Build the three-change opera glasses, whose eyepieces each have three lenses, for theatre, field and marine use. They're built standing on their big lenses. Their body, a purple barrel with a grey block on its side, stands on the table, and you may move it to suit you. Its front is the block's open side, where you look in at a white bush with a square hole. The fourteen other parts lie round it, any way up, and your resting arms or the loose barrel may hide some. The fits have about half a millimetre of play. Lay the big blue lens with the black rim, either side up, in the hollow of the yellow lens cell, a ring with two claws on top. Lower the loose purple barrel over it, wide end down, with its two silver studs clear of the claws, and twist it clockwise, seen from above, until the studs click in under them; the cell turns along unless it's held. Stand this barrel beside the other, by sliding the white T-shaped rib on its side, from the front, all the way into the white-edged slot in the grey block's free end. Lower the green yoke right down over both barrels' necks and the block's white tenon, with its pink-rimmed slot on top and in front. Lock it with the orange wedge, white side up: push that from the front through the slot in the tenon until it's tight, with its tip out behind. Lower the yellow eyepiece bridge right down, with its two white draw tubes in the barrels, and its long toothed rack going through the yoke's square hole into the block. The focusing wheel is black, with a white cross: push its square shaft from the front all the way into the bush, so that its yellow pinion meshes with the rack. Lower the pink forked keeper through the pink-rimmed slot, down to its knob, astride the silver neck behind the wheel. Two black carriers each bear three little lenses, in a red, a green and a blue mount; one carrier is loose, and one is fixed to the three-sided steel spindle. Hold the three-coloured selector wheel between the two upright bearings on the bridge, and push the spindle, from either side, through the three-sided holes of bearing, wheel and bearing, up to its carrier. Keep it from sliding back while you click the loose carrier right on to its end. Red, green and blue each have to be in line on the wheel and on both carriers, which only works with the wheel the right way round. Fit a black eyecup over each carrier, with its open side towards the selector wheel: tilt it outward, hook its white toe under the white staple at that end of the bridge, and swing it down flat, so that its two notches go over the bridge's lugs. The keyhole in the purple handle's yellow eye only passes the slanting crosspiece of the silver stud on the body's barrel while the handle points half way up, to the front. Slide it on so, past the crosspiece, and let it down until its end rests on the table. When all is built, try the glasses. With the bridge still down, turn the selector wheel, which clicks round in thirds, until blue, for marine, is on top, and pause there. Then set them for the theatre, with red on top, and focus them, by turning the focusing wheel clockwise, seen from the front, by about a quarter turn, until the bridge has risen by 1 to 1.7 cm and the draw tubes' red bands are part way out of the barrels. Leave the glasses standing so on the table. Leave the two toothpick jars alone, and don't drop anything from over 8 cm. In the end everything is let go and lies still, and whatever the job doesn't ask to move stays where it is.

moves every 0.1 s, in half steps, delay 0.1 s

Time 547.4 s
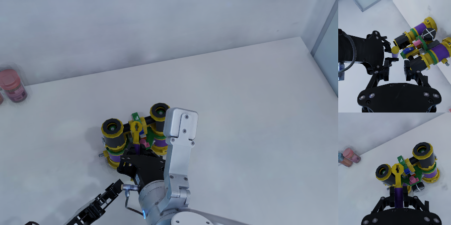C557 R488646322469551581591541509015e582642254 L481646304561520577454588514026e393611194

L502498498
L502498498
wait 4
L503502504
L507504509
L509506511
L507506511500498500500
Re495510489 L503504506
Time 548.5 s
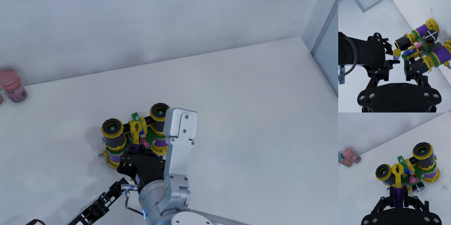C557 R488646322469551581591541509015e582642253 L483646305561519577455588514026e393612195

Re495510489 L500504502
L498504502
L498504502
hold
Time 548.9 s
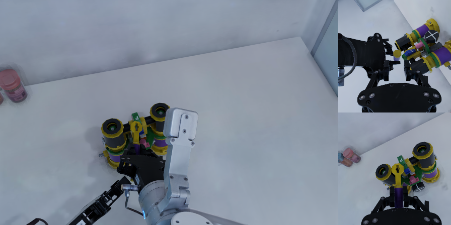C557 R488646322469551581591541509015e581643252 L483647305561519577455588514026e394613196

hold
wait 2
L508502513
L515504522
L517502520
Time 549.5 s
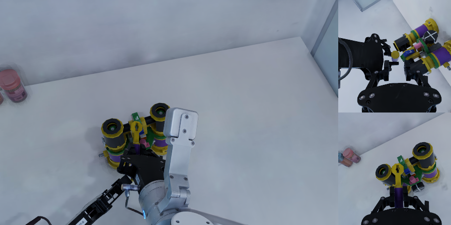C557 R488646322469551581591541509015e581643252 L485647308561520577455588513026e394614197

L514502518
L512502516
L509500511
L509500509
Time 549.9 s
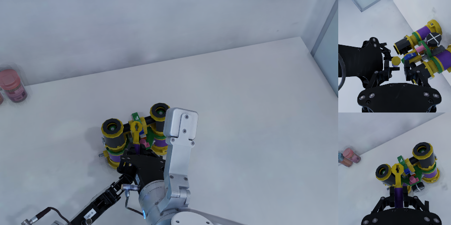C557 R488646322469551581591541509015e581643252 L487648311561519577455588513026e396617201

L509502511
L507500507
hold
hold
